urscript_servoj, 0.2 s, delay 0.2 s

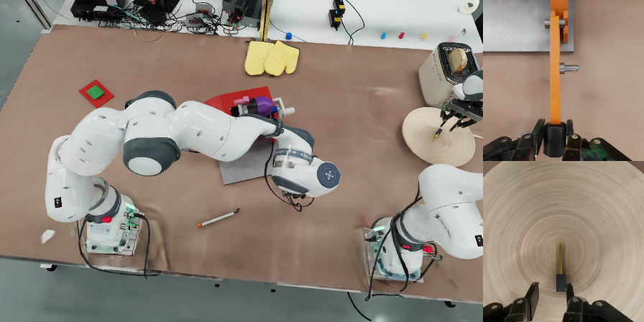R joints -81 37 55 -116 -41 122 -146, 474 -796 71, -16 2 -99, 56 83 -7, 31. L joints -74 43 -14 -88 27 123 -119, 119 -153 68, 21 9 -97, 33 -94 -2, 26. Camera -283 28 1110, 44 3 -90, 9 -100 1
servoj([-1.4185, 0.6471, 0.9631, -2.0329, -0.7076, 2.1234, -2.5515]) # right
rq_move(161) # right
servoj([-1.2912, 0.7441, -0.2455, -1.5360, 0.4764, 2.1445, -2.0737]) # left
rq_move(177) # left

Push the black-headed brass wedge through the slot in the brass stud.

servoj([-1.4367, 0.7025, 0.9854, -2.0086, -0.7197, 2.1114, -2.5378]) # right
rq_move(159) # right
servoj([-1.2936, 0.7406, -0.2324, -1.5559, 0.5077, 2.1616, -2.0573]) # left
rq_move(255) # left
